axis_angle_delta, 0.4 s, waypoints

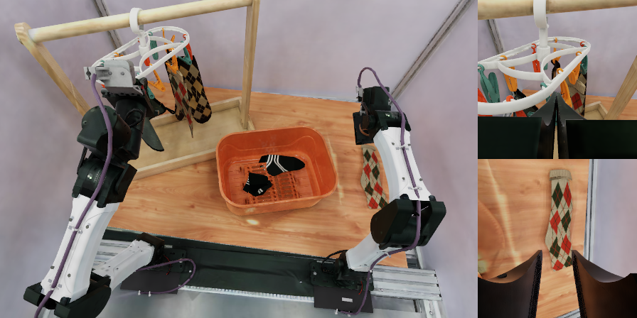R 402 -364 218, 52 -36 -77, -4 -91 40, 33. L 310 282 498, 99 7 15, 7 -100 0, 0. Camera -118 36 944, 49 2 -87, 8 -100 2

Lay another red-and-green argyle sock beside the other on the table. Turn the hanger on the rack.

right position: -4.9 15.3 4.8; rotation: 0.53 -0.49 0.69 26.4; gripper: 3.4
left rotation: 0.08 -0.86 -0.50 0.1; gripper: 0.0
